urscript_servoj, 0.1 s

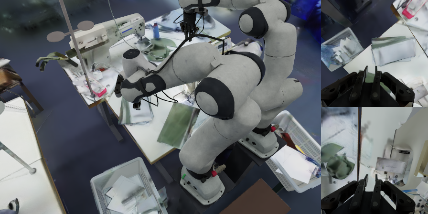R joints -14 23 10 -91 0 106 78, 633 -245 241, -14 6 -99, -98 -14 13, 27. L joints 15 -17 -5 -152 -5 136 -39, 405 265 185, 3 -2 -100, 78 -62 4, 27. Camera -240 572 1121, 49 -34 -80, -57 -82 -1
servoj([-0.2384, 0.4000, 0.1773, -1.5905, -0.0024, 1.8423, 1.3610]) # right
rq_move(176) # right
servoj([0.2551, -0.2933, -0.0936, -2.6534, -0.0835, 2.3807, -0.6789]) # left
rq_move(178) # left

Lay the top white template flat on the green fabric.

servoj([-0.2205, 0.4877, 0.1596, -1.5593, -0.0035, 1.8403, 1.4581]) # right
servoj([0.2644, -0.1801, -0.0971, -2.5967, -0.1138, 2.4005, -0.7546]) # left
rq_move(176) # left
